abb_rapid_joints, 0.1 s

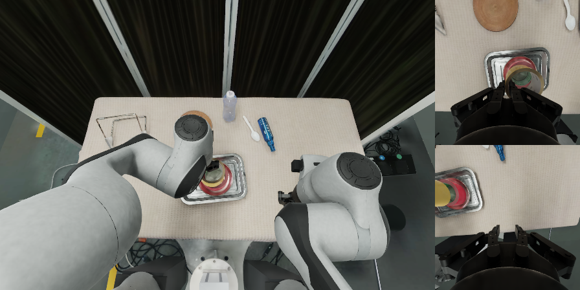R joints 6 -38 0 -170 0 131 -37, 295 -224 187, -2 0 -100, -4 -100 0, 38. L joints 6 -3 -31 -149 -1 147 -72, 399 70 131, 1 2 -100, 5 -100 -2, 10. Camera 187 3 858, 39 2 -92, 5 -100 0
T_ROB_R: MoveAbsJ [5.6,-37.9,-0.5,-169.8,-0.2,131.0,-37.3], vmax, fine, tool0;
T_ROB_R: g_MoveTo 38.1;
T_ROB_L: MoveAbsJ [6.3,-3.2,-31.2,-149.1,-0.5,146.6,-72.1], vmax, fine, tool0;
T_ROB_L: g_MoveTo 9.9;

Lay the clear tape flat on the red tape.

T_ROB_R: MoveAbsJ [5.6,-39.1,-0.4,-170.1,0.0,130.8,-37.4], vmax, fine, tool0;
T_ROB_R: g_MoveTo 38.2;
T_ROB_L: MoveAbsJ [6.3,-0.1,-31.4,-147.9,0.1,147.8,-72.9], vmax, fine, tool0;
T_ROB_L: g_MoveTo 0.4;
